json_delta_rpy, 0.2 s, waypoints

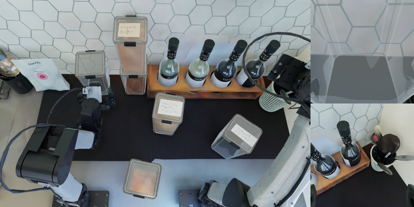R 297 -401 423, 66 -38 -64, -50 -87 0, 98. L 421 194 87, 95 7 -31, 7 -100 -1, 91. Camera 5 -6 881, 41 -4 -91, -1 -100 4

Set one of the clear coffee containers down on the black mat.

{"right": {"position": {"x": 0.0, "y": 0.0, "z": 0.1}, "rotation": {"roll": 0.0, "pitch": -0.1, "yaw": 0.0}}, "left": {"position": {"x": 3.6, "y": -13.5, "z": -13.1}, "rotation": {"roll": -1.0, "pitch": 0.5, "yaw": -3.0}, "grip": 0.70}}
